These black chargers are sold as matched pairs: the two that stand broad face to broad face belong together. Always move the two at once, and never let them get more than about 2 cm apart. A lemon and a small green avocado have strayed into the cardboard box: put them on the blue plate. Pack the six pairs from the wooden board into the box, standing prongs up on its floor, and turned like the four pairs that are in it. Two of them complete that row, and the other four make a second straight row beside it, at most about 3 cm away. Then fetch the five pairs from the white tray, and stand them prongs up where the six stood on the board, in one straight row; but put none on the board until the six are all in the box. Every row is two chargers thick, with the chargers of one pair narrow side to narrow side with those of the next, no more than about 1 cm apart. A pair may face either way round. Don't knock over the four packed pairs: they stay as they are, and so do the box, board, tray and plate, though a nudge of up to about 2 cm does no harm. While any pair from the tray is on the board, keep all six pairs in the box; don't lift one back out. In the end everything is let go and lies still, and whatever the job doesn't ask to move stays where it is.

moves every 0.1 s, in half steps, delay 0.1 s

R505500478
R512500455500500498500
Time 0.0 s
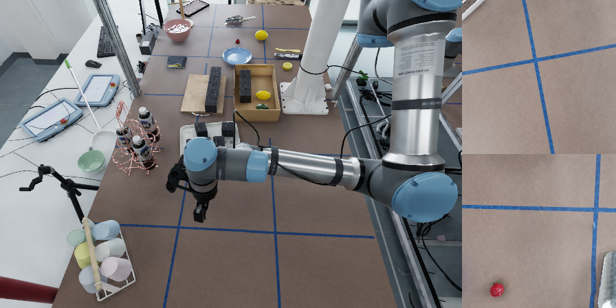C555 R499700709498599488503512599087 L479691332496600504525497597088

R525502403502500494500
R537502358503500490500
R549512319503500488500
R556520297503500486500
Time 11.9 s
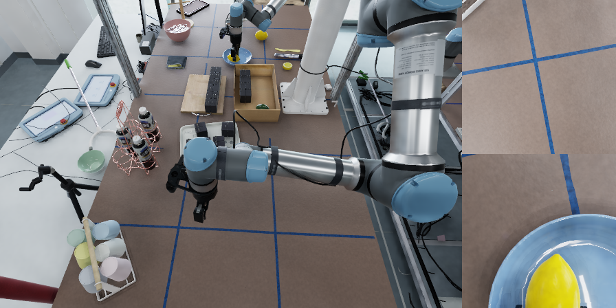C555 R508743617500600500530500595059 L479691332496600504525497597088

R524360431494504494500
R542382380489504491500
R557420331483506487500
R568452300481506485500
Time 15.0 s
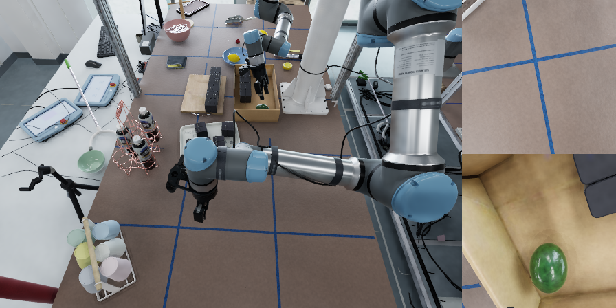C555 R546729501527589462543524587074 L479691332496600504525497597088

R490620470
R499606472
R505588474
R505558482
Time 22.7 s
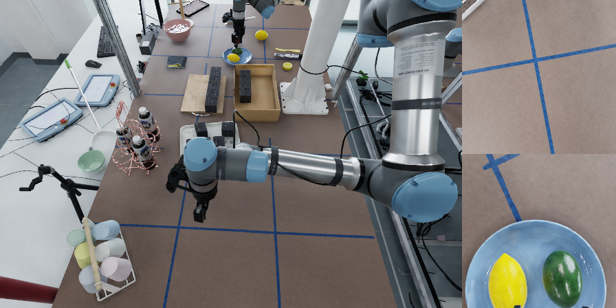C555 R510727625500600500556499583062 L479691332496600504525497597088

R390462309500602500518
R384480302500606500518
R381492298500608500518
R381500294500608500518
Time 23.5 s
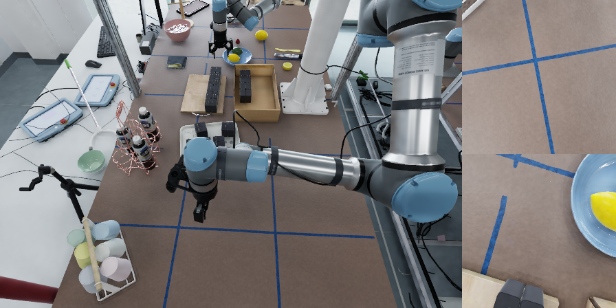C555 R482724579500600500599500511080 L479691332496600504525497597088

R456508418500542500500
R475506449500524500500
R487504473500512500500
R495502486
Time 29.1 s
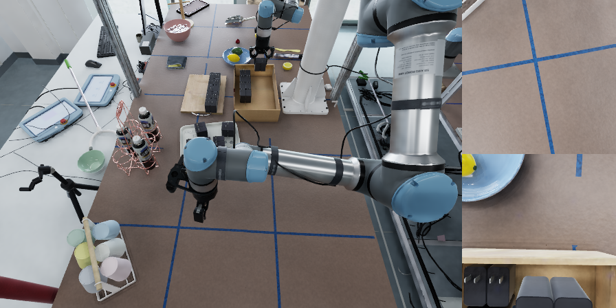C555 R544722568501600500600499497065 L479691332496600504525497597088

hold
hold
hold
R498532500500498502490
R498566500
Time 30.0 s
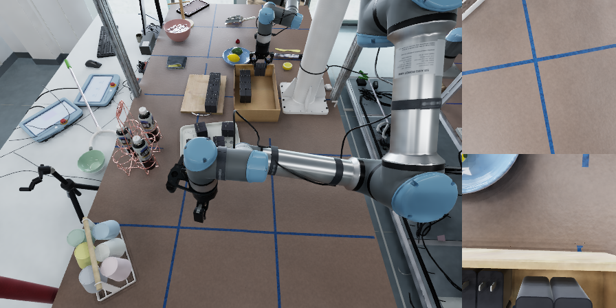C555 R544734568500600499600500498065 L479691332496600504525497597088

R500576504
R500554502
R500534502
R500522502
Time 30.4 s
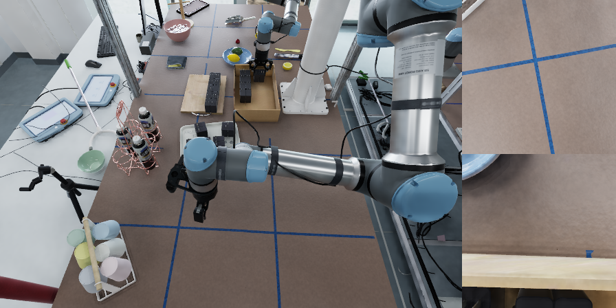C555 R544743568500600499600500498065 L479691332496600504525497597088

R500512502502500500514
R500508502502500500509
R500504502502500500509
R500504502502500498509
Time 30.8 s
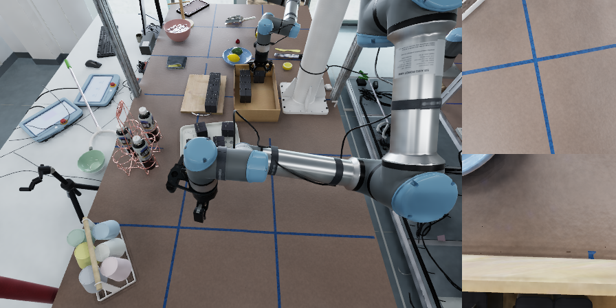C555 R544744568500600499600500498065 L479691332496600504525497597088

R500504502502500498509
hold
hold
hold
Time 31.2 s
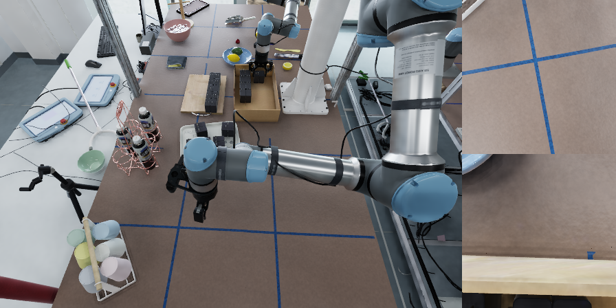C555 R544745568500600500600500498073 L479691332496600504525497597088

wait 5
R500476500
R500454500
R500400500
R500352500
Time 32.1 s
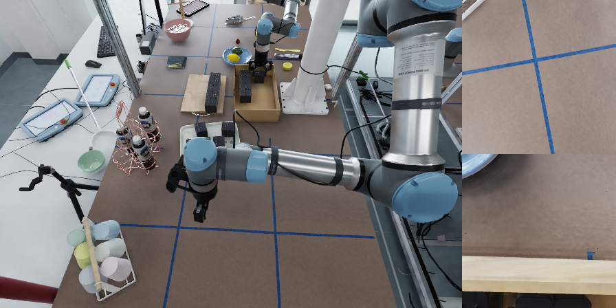C555 R544739568500600501600500498073 L479691332496600504525497597088

R453348490
R407358483500502500500
R356396473
R318430465500504500500
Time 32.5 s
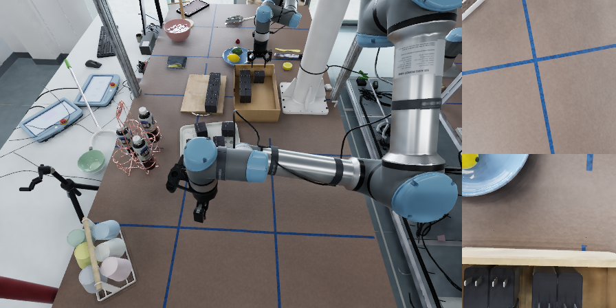C555 R537724567500600500600500498073 L479691332496600504525497597088

R294458461500504500507
R281478457500504500507
R275494456500504500507
R271506456498504500507
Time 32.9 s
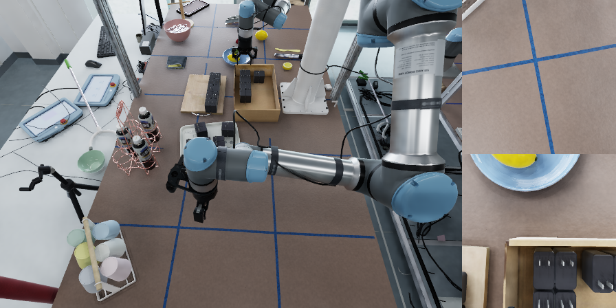C555 R509720561500600501600500496078 L479691332496600504525497597088

R279520457
R290530461498504500500
R330532469
R367528475
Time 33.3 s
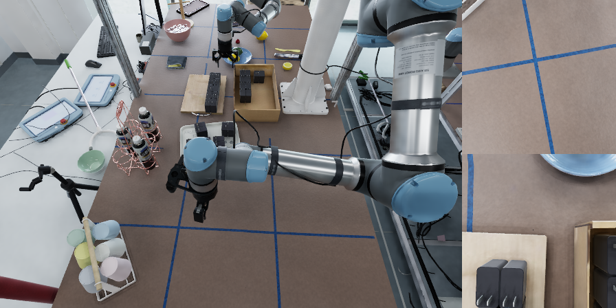C555 R487723557500600500600500494080 L479691332496600504525497597088

R413520483
R447512489
R472506493
R486502497
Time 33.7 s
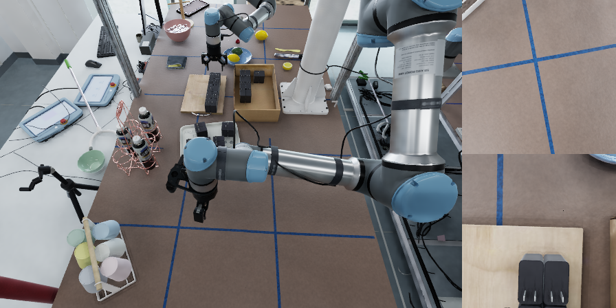C555 R477725555500600500600500494080 L479691332496600504525497597088

R494500498
hold
hold
hold
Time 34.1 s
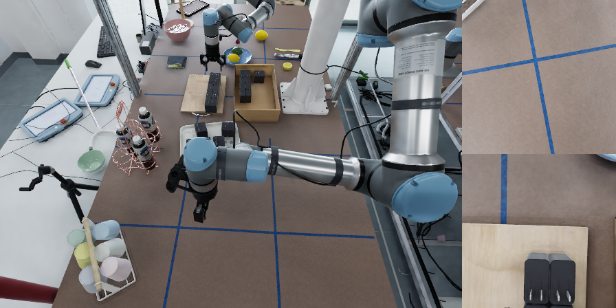C555 R476725555500600500600500494080 L479691332496600504525497597088

hold
R503532512
R505564524
R506588530
R508604532
R505592524
R505578518
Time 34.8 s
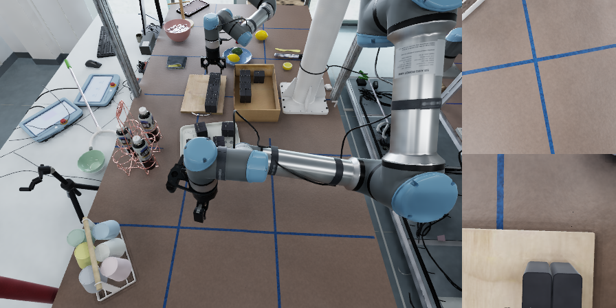C555 R476735558500600500600500494080 L479691332496600504525497597088

R505554510
R504536506
R504522504
R504512504
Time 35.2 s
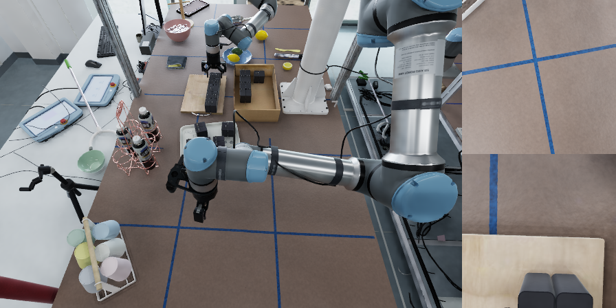C555 R476741559500600500600500494080 L479691332496600504525497597088

R504508502
R504506502
R502504502
hold
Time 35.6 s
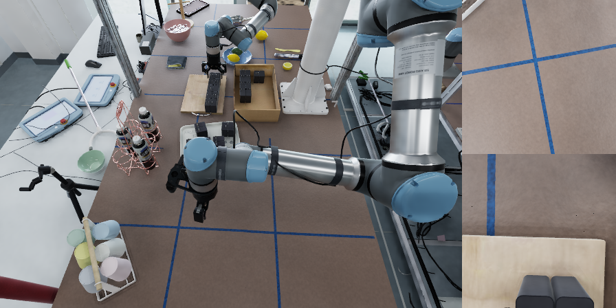C555 R476742559500600500600500494080 L479691332496600504525497597088

hold
hold
hold
R500496500500500502460
R500492500500500502460
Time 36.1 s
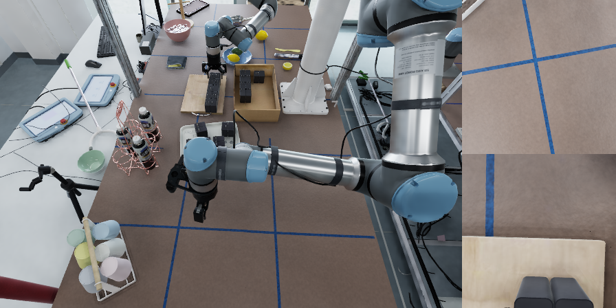C555 R476742560500600500600500494080 L479691332496600504525497597088

R500490500500500502460
R500490498
R500472498500500500460
R500454498500500500460
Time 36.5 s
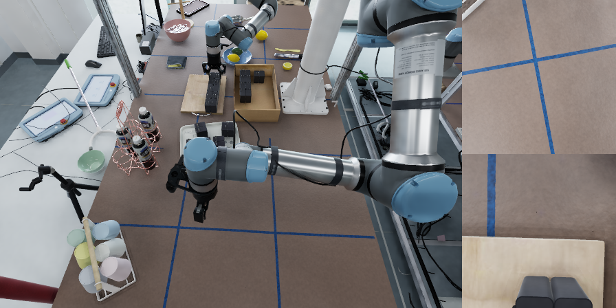C555 R476741560500600500600500494065 L479691332496600504525497597088

R500404498500500500460
R496360498500500500460
R514330495
R534312494
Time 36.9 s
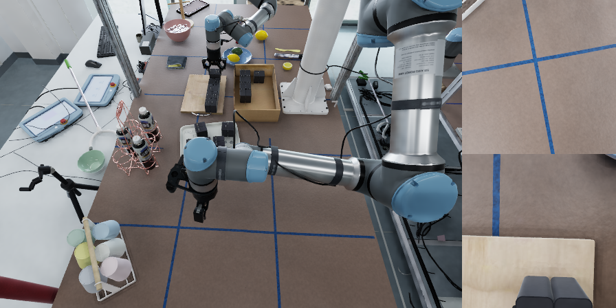C555 R477729560500600500600500494065 L479691332496600504525497597088

R582340490
R625372485
R663420483500498500490
R691460482
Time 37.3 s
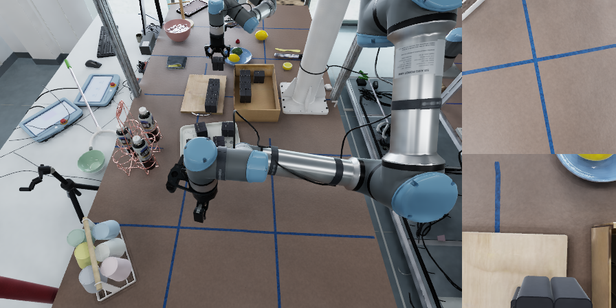C555 R487711558500600500600500494065 L479691332496600504525497597088

R703494481500496500490
R707516479
R707536479500496500490
R705550479
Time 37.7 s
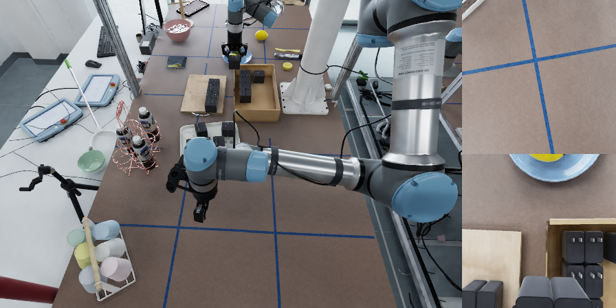C555 R511711555500600501600500495065 L479691332496600504525497597088

R693560480500496500490
R683568480
R647560484
R615550486
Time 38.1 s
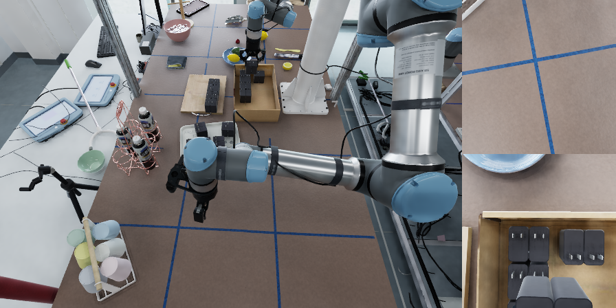C555 R534719553500600501600500497065 L479691332496600504525497597088

R576534490
R544520494
R524510497
R512504497
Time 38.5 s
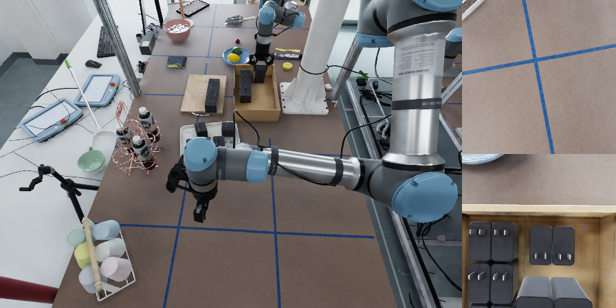C555 R543723552500600501600500497065 L479691332496600504525497597088

R506500498
hold
hold
hold
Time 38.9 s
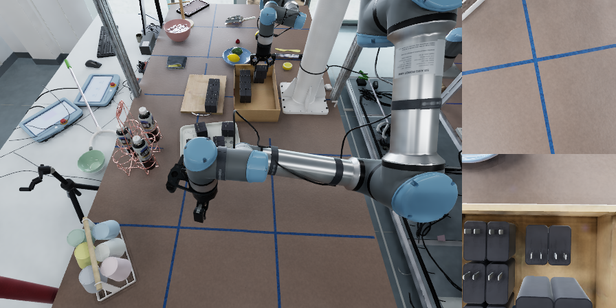C555 R544723552500600501600500497065 L479691332496600504525497597088

hold
R498534496498498500490
R498568494
R498602496
R500626500
R500618506
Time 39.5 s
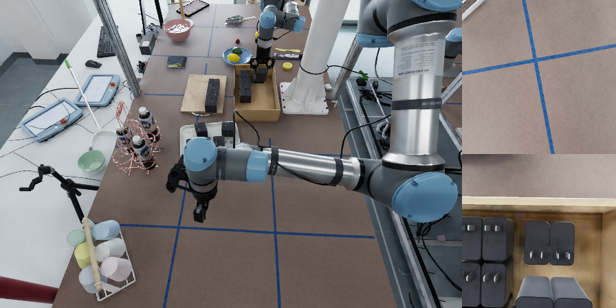C555 R544731551500600500600500498065 L479691332496600504525497597088

R501604512
R501576512
R501554510
R500534506
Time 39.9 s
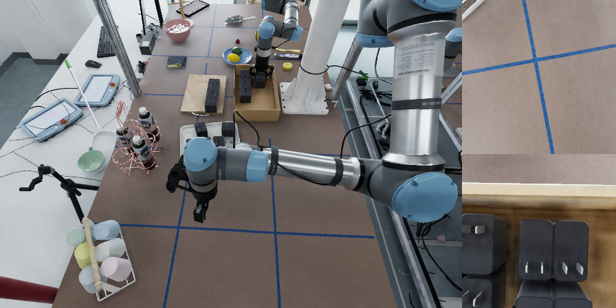C555 R544742552500600499600500498065 L479691332496600504525497597088

R500522504
R500514502502500500514
R500508502502500500509
R500506502502500500509
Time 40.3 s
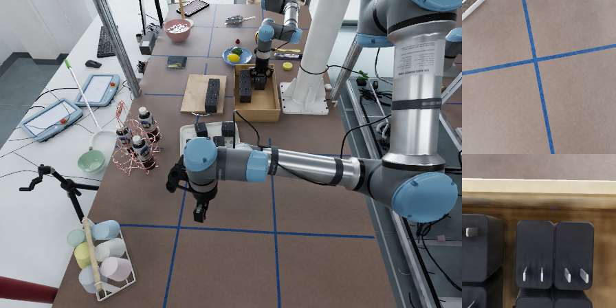C555 R544744552500600499600500498065 L479691332496600504525497597088

R500506504502500500509
R500506504502500500509
hold
hold
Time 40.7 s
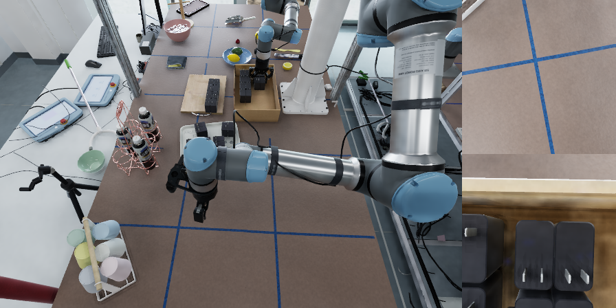C555 R544745552500600500600500498073 L479691332496600504525497597088

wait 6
R500476498
R500454498
R498400498
R498354498
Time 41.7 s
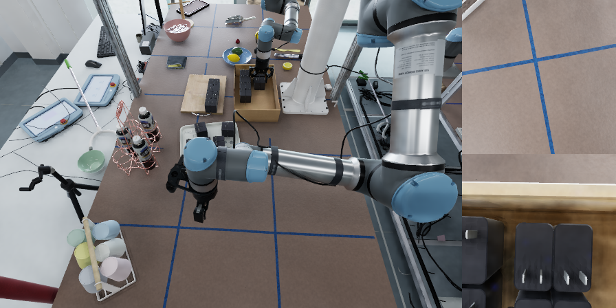C555 R544740553500600501600500498073 L479691332496600504525497597088

R448358493496500500500
R399376485494502500500
R349414478492502500500
R312444472490504501500
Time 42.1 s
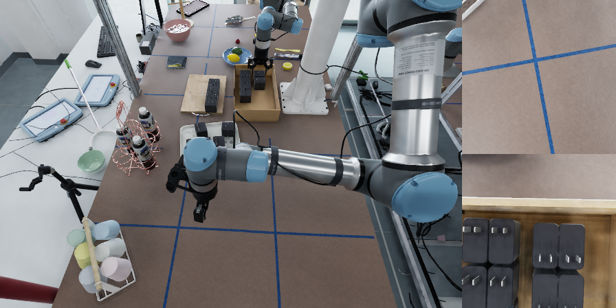C555 R537726551500600499600500498073 L479691332496600504525497597088

R292468471488504501507
R280482467488504501507
R274492468488504501507
R270500466488504501507
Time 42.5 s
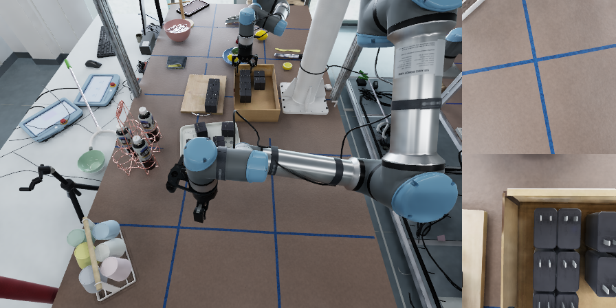C555 R512723548500600495600500496076 L479691332496600504525497597088

R278506468488504501500
R286512469488504501500
R326512475490504501500
R363510481492502500500
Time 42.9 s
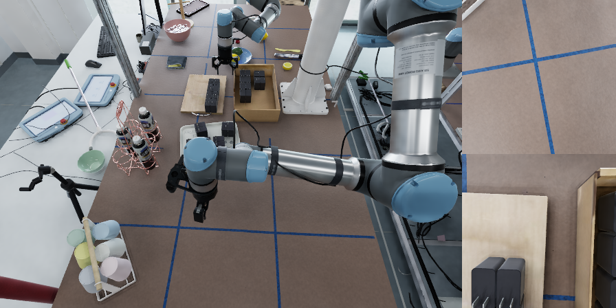C555 R486724543500600490600500494080 L479691332496600504525497597088

R409506489
R446502495
R470500498
R484498499
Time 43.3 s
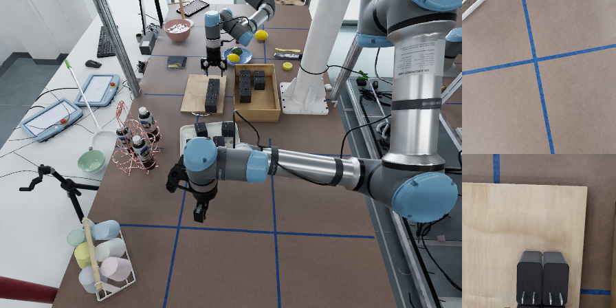C555 R476725542500599488600500494080 L479691332496600504525497597088

R490498499
R494498498
R496498500
hold
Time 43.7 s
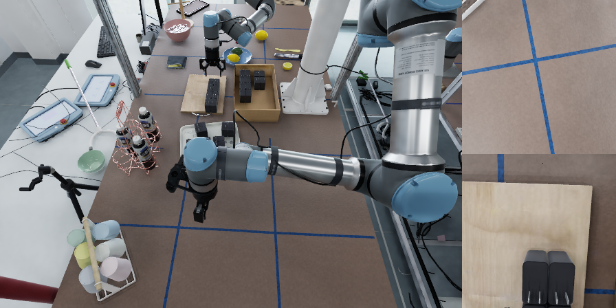C555 R475725542499599488600500494080 L479691332496600504525497597088

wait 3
R502532508
R503564516
R503588520
R505604520
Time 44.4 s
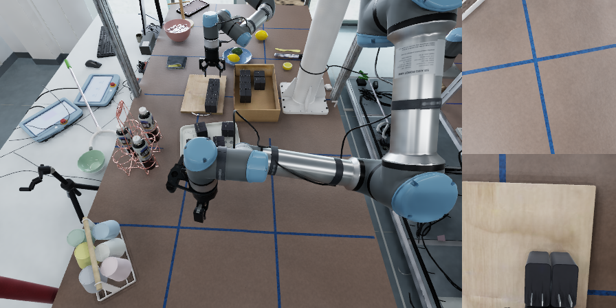C555 R475729543499599487600500494080 L479691332496600504525497597088

R505592514
R504578508
R504554504
R504536502
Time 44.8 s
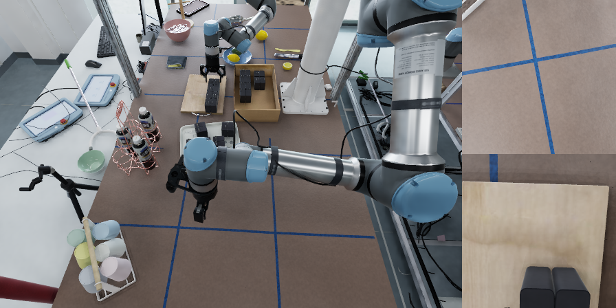C555 R475739544499599487600500494080 L479691332496600504525497597088

R504522502
R504512502
R504508500
R504502500
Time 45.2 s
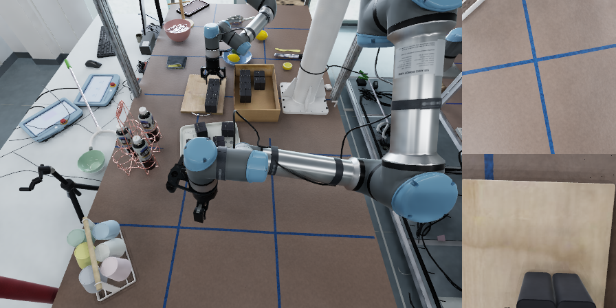C555 R475742545499599488600500494080 L479691332496600504525497597088

hold
hold
hold
hold
hold
